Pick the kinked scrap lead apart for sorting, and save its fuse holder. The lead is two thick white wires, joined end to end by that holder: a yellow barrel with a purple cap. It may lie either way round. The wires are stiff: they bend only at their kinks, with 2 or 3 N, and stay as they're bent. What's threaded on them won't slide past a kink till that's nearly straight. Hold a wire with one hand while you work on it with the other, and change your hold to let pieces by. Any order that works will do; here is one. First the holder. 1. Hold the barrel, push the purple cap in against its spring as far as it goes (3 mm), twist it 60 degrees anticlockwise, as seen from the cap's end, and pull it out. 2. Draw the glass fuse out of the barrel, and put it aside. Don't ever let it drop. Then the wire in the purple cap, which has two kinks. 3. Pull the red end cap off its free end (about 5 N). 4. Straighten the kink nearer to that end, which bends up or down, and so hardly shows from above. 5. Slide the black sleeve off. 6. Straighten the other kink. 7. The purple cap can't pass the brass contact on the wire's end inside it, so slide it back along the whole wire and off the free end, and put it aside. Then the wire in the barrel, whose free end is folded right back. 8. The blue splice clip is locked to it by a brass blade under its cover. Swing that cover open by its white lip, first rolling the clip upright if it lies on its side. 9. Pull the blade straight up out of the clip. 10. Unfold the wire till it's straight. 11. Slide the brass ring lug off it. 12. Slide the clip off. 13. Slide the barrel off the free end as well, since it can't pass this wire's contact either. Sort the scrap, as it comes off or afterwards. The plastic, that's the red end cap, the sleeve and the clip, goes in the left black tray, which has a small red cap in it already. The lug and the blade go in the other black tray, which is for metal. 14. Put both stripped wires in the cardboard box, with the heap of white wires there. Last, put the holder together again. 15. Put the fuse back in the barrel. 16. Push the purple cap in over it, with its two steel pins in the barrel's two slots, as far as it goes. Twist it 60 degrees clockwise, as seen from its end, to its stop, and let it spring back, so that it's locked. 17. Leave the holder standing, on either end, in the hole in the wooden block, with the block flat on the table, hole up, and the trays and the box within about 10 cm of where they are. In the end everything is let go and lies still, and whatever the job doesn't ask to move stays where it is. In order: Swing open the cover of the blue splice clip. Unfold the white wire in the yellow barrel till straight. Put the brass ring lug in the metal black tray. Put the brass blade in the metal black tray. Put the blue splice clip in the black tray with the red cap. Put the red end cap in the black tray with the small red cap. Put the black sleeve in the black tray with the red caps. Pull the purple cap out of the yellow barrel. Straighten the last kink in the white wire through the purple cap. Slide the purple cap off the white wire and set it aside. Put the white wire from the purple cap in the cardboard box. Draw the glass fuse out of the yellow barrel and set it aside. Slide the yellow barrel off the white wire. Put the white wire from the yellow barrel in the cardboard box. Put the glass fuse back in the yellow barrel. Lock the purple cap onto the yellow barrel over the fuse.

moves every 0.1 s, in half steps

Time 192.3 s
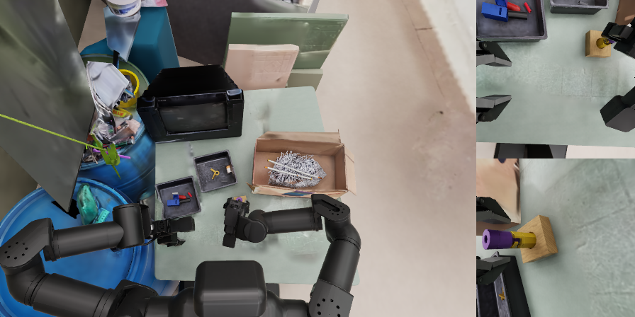C568 R504810329513585551402502521047e579739292 L450799295533594505514501401041e370703262

R493454472
R491440471
R493436478
R495434484
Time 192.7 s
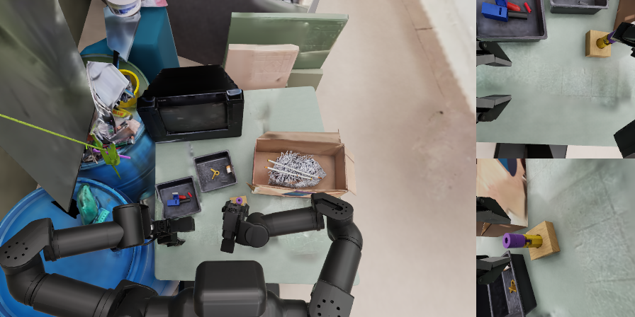C568 R503799324513585550402503521047e580736293 L450799295533594505514501401041e370703262

R493432489e502456518
R497458497e502464513
R499482502
hold
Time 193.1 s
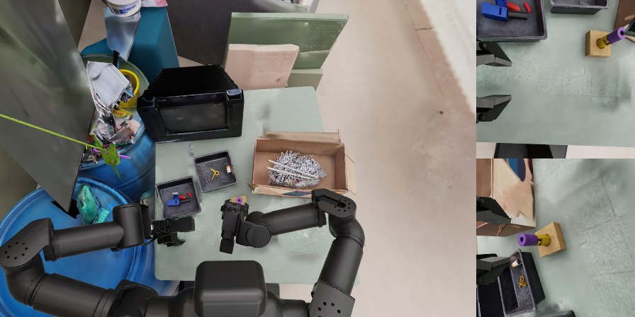C568 R502792323513585551402502521047e580731295 L450799295533594505514501401041e370703262

hold
hold
hold
hold
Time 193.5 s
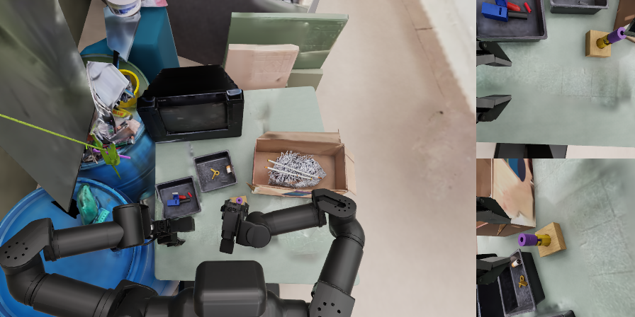C568 R503792323512585551402502521047e580731295 L450799295533594505514501401041e370703262

hold
hold
hold
hold
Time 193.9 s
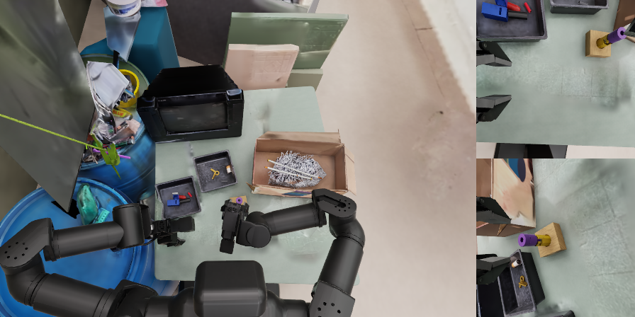C568 R503792323513585551402502521047e580731295 L450799295533594505514501401041e370703262

hold
hold
hold
hold
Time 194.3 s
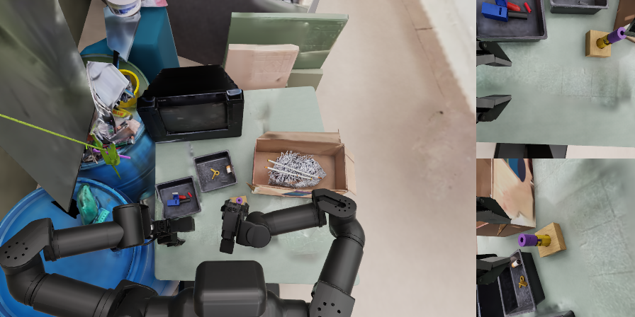C568 R503792323513585551402502521047e580731295 L450799295533594505514501401041e370703262

done
